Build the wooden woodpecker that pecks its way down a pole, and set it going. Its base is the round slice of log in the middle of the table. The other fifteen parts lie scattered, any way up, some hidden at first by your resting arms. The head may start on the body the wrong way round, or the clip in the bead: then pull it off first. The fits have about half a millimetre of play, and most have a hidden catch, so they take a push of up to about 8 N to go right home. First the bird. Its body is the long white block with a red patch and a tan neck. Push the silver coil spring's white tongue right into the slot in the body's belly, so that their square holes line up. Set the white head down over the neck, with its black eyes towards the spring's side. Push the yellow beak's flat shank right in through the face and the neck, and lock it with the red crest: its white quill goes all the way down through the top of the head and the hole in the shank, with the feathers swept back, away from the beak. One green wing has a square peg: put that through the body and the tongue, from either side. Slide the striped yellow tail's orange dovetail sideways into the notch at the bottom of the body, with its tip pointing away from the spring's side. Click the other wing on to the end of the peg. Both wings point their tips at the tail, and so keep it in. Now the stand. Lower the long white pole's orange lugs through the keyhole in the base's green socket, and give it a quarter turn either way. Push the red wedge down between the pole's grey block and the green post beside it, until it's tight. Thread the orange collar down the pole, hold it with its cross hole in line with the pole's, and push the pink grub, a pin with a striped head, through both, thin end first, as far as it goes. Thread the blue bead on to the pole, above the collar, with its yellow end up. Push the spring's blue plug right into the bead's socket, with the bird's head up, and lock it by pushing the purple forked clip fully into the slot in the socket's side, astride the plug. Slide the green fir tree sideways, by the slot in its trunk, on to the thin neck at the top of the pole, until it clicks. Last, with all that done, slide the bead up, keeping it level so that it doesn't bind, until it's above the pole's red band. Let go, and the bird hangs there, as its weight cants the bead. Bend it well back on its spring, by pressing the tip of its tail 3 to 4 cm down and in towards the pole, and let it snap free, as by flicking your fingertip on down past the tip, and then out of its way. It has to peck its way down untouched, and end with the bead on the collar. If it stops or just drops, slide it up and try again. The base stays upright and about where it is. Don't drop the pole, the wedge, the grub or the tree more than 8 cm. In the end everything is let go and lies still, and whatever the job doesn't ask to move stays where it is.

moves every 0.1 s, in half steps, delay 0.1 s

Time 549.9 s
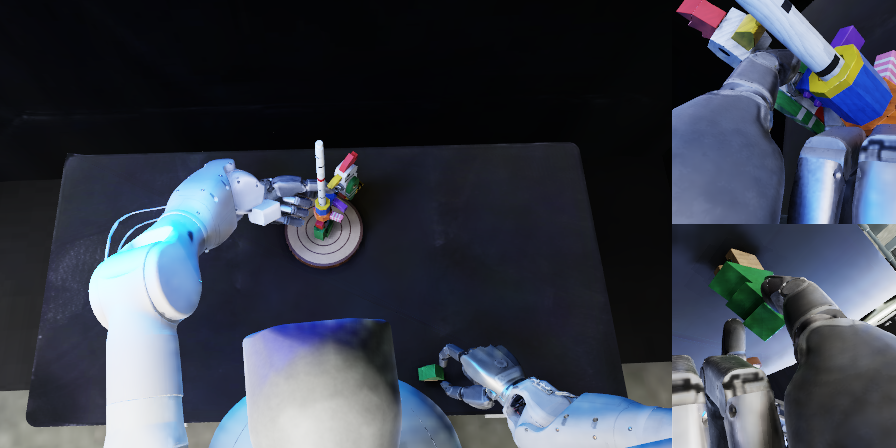C569 R552796286450587501499500400027e624691250 L496773370600502495498600500032e436696301

hold
R500500500500500500532
R500500500500500500532
R500500500500500500514
hold
hold
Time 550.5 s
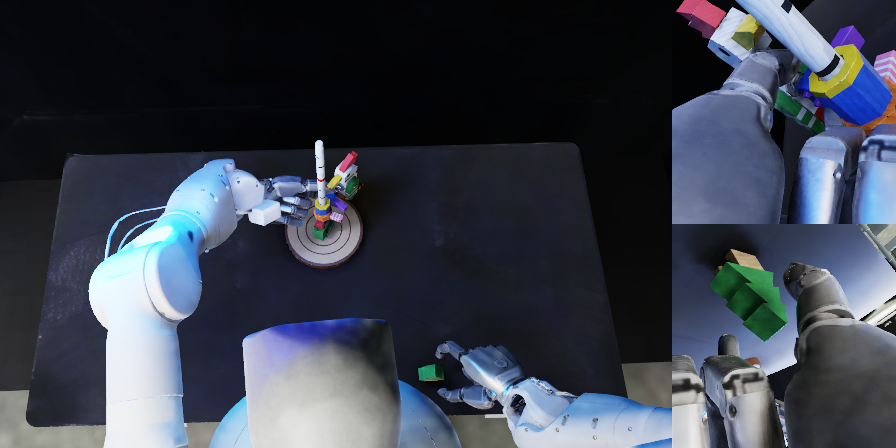C569 R552796286450587500499500400057e624691250 L496773370600502495498600500032e435696301

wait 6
L460494526503486497500e481500498
L365480579513458495500e440498488
L289470605521440497500e413498480
L317474577517450497500e429498478
L419488529507478499500e469500490
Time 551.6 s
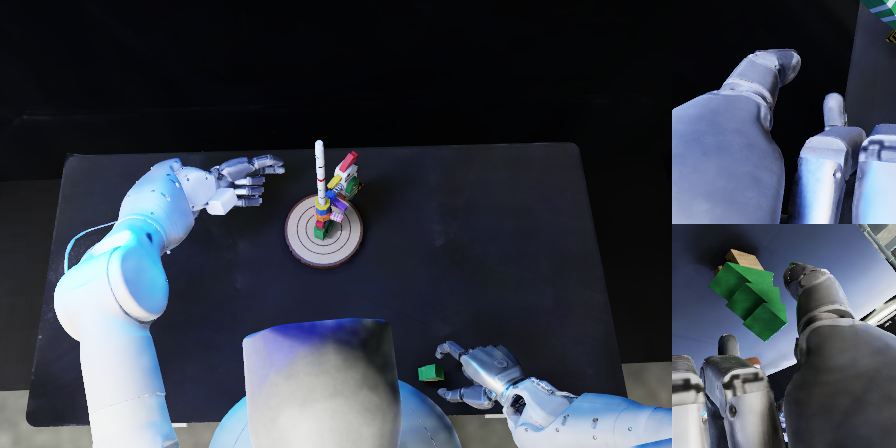C569 R552796286450587500499500400057e624691250 L466769385597498526499600510032e425695299

L485498504
hold
hold
hold
L525508479496514500500e512500503
L574522426486542502500e534496511
